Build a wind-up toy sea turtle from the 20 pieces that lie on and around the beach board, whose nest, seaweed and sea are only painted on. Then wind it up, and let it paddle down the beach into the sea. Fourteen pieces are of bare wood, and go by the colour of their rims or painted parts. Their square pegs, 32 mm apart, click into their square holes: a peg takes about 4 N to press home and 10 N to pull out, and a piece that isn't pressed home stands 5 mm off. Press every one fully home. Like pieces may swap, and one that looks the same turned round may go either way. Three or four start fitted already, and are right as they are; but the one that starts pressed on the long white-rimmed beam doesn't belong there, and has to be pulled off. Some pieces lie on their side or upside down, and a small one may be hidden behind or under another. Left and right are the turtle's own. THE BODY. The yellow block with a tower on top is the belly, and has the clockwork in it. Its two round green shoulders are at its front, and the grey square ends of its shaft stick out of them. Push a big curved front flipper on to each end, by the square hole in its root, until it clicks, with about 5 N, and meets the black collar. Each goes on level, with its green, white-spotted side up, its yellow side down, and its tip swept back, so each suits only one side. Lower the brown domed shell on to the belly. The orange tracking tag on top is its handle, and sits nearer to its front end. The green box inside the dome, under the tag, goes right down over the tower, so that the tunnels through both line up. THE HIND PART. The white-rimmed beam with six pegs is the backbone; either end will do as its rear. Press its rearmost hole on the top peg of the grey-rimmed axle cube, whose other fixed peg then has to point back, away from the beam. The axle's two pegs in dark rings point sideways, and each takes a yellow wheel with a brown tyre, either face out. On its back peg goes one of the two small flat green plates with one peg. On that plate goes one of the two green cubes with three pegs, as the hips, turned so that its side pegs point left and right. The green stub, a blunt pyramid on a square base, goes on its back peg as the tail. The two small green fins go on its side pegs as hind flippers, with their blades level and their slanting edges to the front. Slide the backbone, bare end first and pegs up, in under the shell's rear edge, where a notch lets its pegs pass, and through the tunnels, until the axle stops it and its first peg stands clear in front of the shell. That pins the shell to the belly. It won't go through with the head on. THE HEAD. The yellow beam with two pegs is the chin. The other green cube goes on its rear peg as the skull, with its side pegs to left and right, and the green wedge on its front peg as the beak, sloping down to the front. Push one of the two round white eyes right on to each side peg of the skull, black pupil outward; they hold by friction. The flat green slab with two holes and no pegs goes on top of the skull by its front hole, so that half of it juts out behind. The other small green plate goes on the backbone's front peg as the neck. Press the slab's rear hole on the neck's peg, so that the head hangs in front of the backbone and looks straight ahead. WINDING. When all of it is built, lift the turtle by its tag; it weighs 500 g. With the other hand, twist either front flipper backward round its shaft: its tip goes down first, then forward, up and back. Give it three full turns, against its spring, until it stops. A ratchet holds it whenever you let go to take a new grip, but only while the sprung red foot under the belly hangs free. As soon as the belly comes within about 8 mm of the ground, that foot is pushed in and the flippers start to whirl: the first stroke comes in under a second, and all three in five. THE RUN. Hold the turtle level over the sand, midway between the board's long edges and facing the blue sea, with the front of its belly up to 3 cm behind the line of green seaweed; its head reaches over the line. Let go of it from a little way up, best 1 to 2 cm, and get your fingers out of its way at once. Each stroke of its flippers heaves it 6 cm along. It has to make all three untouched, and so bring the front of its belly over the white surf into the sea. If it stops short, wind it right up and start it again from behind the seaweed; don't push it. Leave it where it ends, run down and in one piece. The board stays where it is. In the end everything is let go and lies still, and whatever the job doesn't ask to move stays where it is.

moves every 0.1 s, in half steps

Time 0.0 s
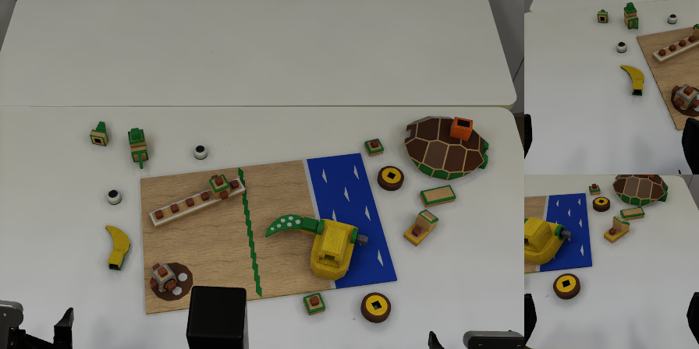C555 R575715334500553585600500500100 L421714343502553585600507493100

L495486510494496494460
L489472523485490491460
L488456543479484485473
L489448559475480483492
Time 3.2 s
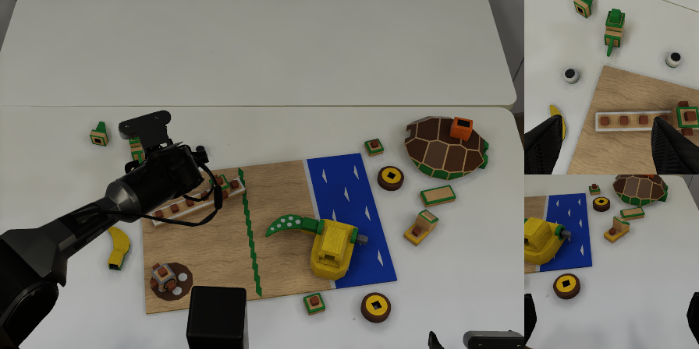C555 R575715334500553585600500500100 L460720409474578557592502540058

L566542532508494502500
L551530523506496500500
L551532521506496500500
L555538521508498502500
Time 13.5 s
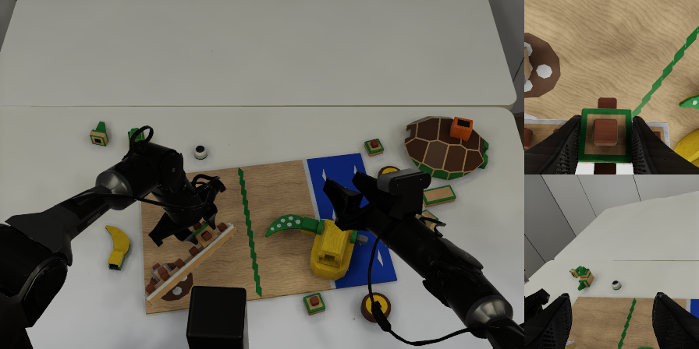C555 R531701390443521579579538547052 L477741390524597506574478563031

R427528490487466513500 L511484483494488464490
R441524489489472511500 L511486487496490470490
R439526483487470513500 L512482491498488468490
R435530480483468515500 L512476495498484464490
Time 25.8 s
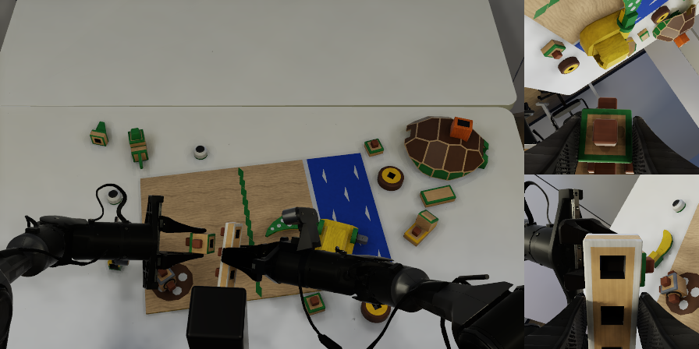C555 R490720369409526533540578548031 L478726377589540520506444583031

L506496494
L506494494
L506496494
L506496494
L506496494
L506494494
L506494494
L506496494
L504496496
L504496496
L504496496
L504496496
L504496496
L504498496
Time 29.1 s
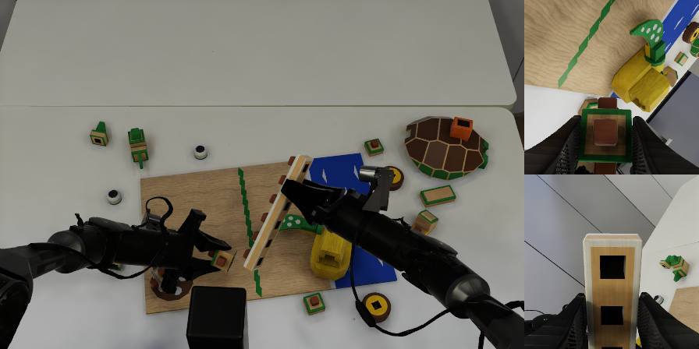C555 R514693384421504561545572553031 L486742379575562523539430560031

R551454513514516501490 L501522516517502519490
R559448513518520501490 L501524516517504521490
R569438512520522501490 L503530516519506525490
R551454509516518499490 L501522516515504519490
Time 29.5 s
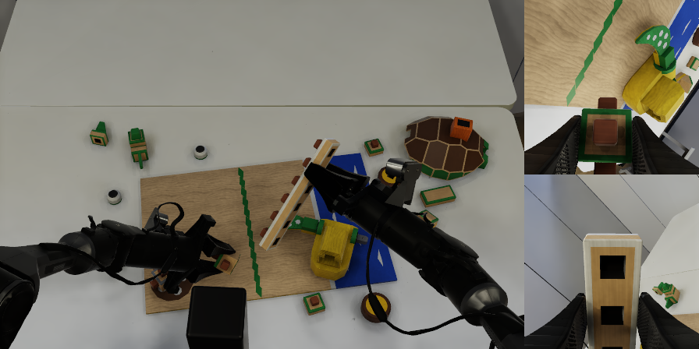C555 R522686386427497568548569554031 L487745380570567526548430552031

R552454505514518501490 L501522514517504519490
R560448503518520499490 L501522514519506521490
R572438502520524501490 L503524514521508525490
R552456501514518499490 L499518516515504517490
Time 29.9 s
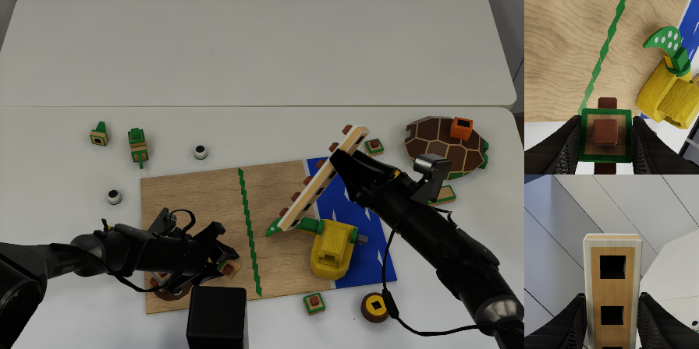C555 R531678387434489575552565555031 L488749380564571528558431543031

R552454495516518499490 L499516516517504517490
R560448491518522499490 L499518516519506521490
R569438488522526499490 L501520516521508525490
R550456491516520497490 L499514514515504519490
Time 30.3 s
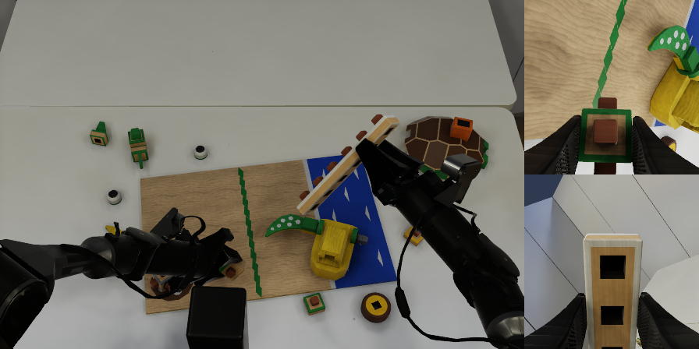C555 R539670385442482579557560556031 L489751381559575531566433534031

R551458487516520497490 L499514514517504519490
R559452483518524497490 L499516514521506523490
R567444478520528497490 L499518514523510525490
R566442470522528497490 L499516516524510527490
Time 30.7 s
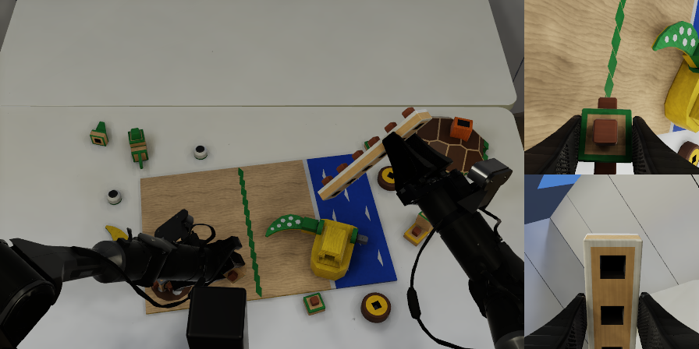C555 R548663382451474583564554555031 L490754381553577535575438523031

R568442466522530495490 L499514516526510529490
R558450469520526495490 L499512514523508525490
R543460474516522495490 L499512514526510529490
R533468478512518495490 L501512512530512530490
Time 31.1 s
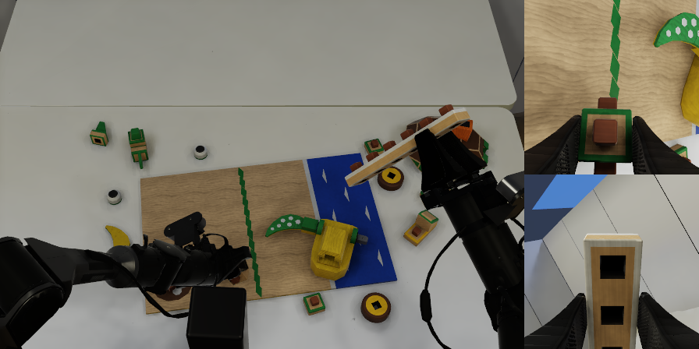C555 R556655378461466585571548552031 L491756381545580540585448509031

R521478485508512496490 L503510512534516534490
R518488493504510498490 L501506514536516534490
R512492497502506498490 L503500514536516536490
R508494498 L503496514536516536490
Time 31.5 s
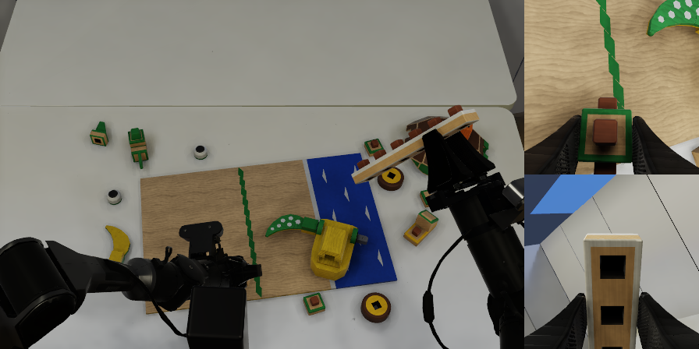C555 R557654376463464586572547551031 L493758381536580549593464491031

R508498502 L503494512536516536490
R506502504498504498490 L501492512536514536490
R504502502 L503488510536514536490
R504500500 L503484510536516534490
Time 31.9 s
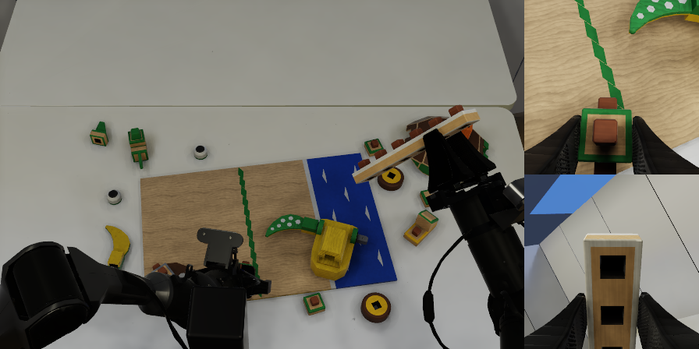C555 R558654376463464586573547551031 L494758380527576559596486475031

R504500500 L496498508530512528490
R506500502 L492512506523506523490
R506500502 L492512508517502513490
R506500500 L493514510510500507490
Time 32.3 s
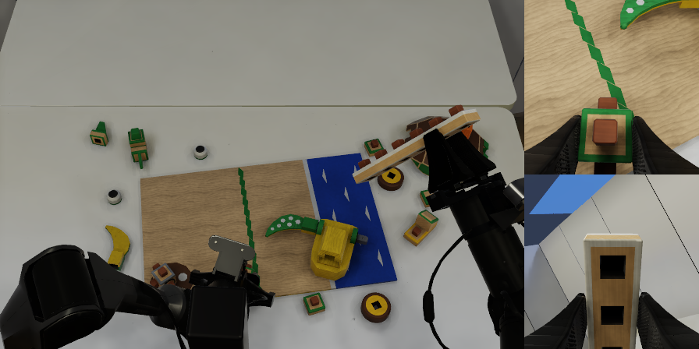C555 R558654377463464586573547550031 L495759380523573564595499468031

R506498500 L491514511508498504490
R506498500 L491516511506496504490
R504500500 L489514511506496502490
R504500500 L489512511506496502490
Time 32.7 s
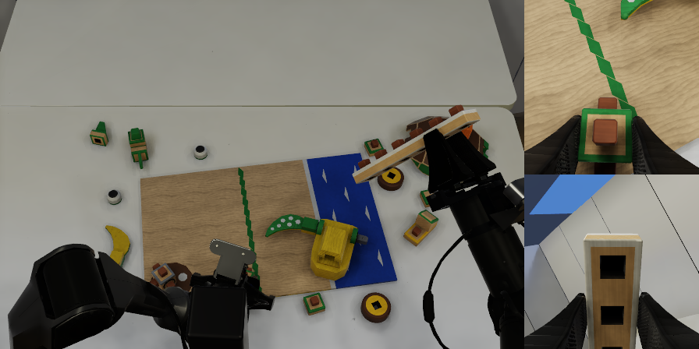C555 R558654377463464586572547550031 L495763380523573564595499468031

R504500500 L491508511506496502490
R504500500 L489504513506496502490
R504500500 L489504511506496502490
R504500500 L489504511506496502490
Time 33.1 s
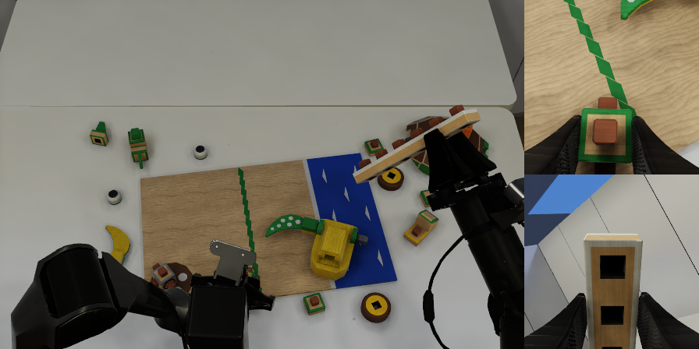C555 R558654377464465586573547550031 L495763380523572565595499468031

R504500500 L488504509504498504490
L488504509504498504490
L490500509
L494498508504496500490
L494498508
L492498508
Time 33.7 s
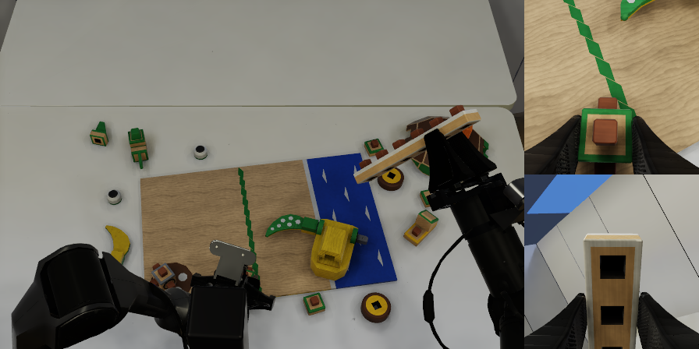C555 R558654377464465587573547549031 L495763380523572565595499468031

L492498508
L492498508
L492498508
L492498508
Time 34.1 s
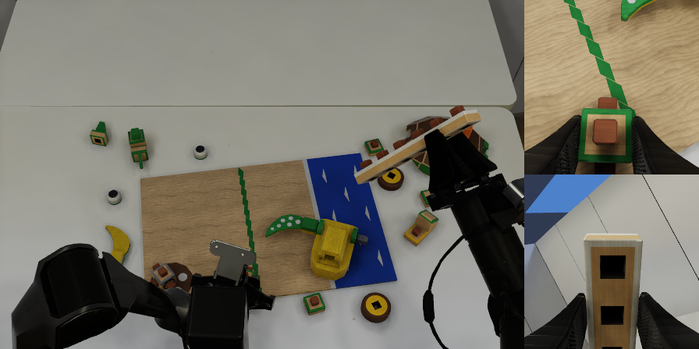C555 R558654377464465587574547549031 L495763380523572566595498468031

L494498506
L494500506
L494500504
L496500502
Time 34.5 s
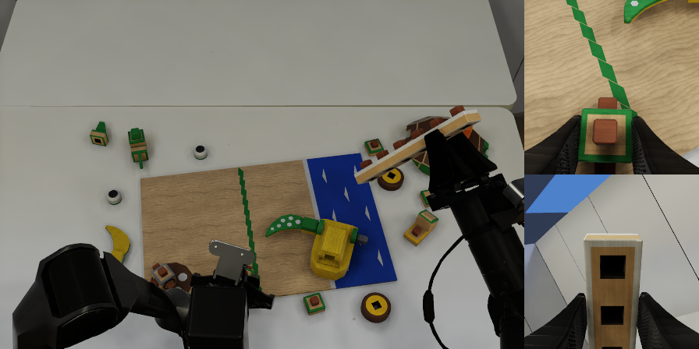C555 R558654377464465587574547549031 L495763381523571566595498469031

L496500502
L496500502
L496500502
L496500502
L496500502
L496500502
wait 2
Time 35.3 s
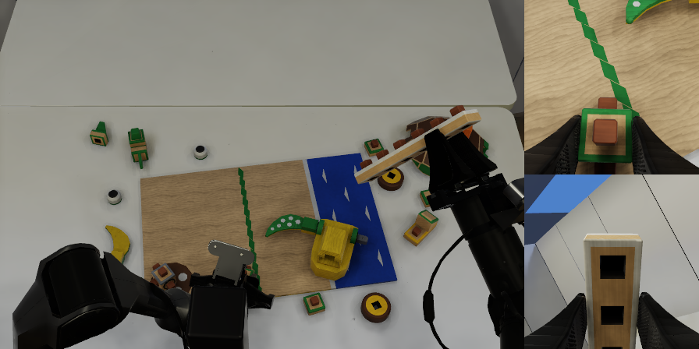C555 R558654377464465587574547549031 L494763381522571567595499469031

hold
L498500502500500502525
L500500502500500502525
L500500502500500502520
hold
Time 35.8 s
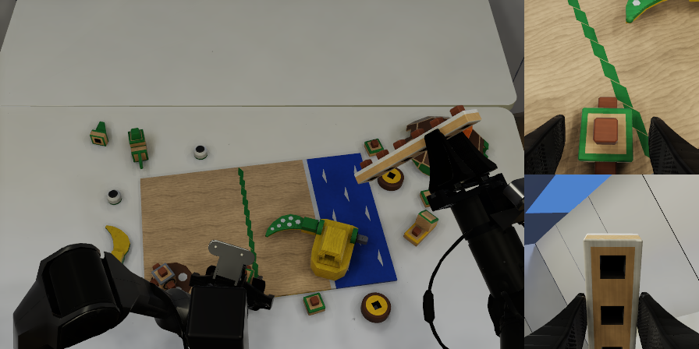C555 R558654377464465587574547549031 L494763381522571567595500469055

hold
hold
hold
R515488525498506508490 L498488496
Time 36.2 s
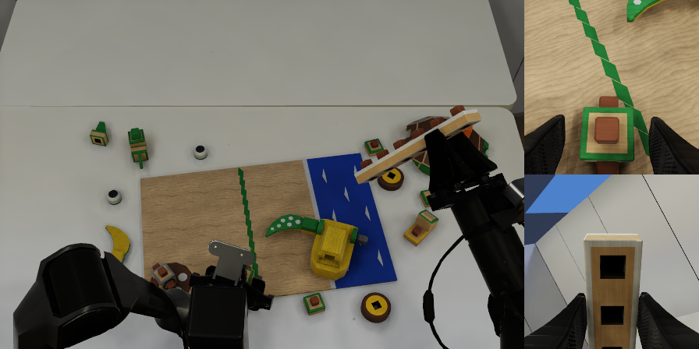C555 R559654377465465587574546549031 L494763381522571567595500469055

R533476548497512516490 L494480492
R528478542497510514490 L496480492
R533490554491510519490 L497472488
R536494566489512523490 L495466482
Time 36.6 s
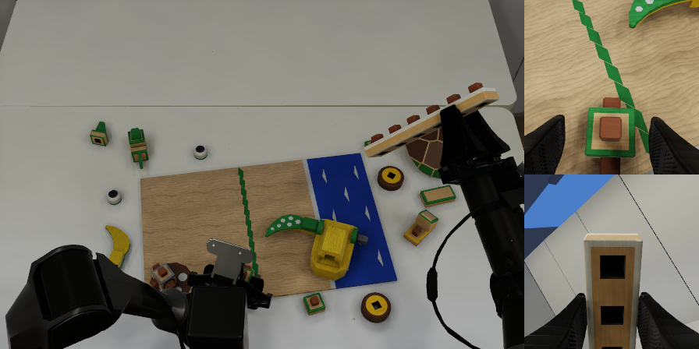C555 R564649384474464589573553543031 L493760380521571567595500470055

R538494576487514525490 L495460478
R537502582483514527490 L509450479497502488500
R533510586481512527490 L525442481495502478500
R527516581481510525490 L533442482493504474500
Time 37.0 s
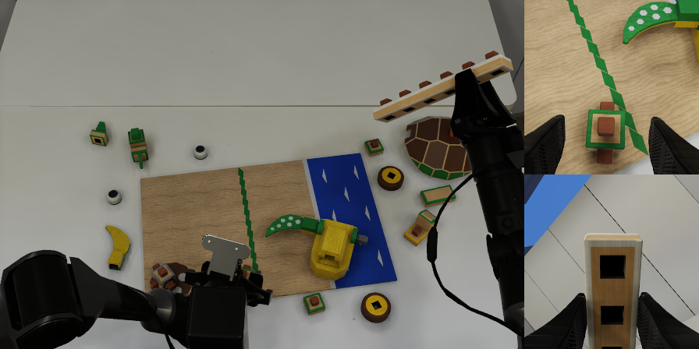C555 R570649397486469594568566532031 L494752378525570567595494471055

R519528583477508525490 L539440486490502468500
R513532581475508525490 L546434491490502465500
R506534576477506523490 L542436496492500464500
R498542574475504521490 L542430496492502462500
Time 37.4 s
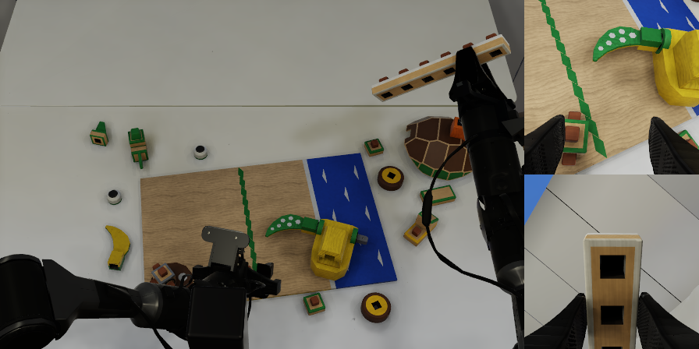C555 R573654410495480598560578519031 L500743377536568564593478471055

R488550575473502522490 L542422496492502460500
R484548569475500519490 L540422496492504462500
R476554565475498519490 L538418494494504462500
R470558564473496520490 L536416492494506460500
